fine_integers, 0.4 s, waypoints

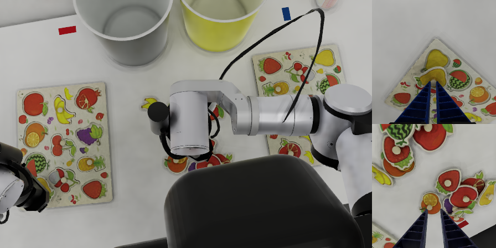R 265 2 56, 1 0 -100, -66 -75 -1, 25. L 249 344 48, -1 0 -100, 82 57 -1, 11. Camera 104 31 1112, 21 -4 -98, -20 -98 0
26486,154,5586,-29367,10981,-88,2459,24912,34384,4792,-14484,-27771,73,1147

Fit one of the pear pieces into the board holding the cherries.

25659,1733,5009,-29186,11408,-47,2522,24539,35761,4246,-9989,-29637,8,0
